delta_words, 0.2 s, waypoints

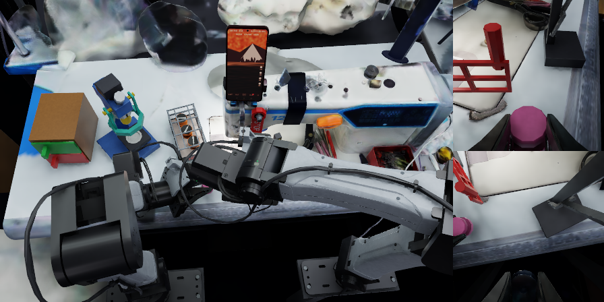R 47 668 279, 3 92 39, 100 0 -9, 20. L -53 773 323, 85 38 36, 40 -4 -91, 26. Camera 826, 0 88 47, 100 0 0

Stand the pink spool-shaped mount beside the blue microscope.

R right 0 tipaway 0 close 2 L left 21 down 6 near 19 tipnear 14 ccw 4 tipleft 12 close 3
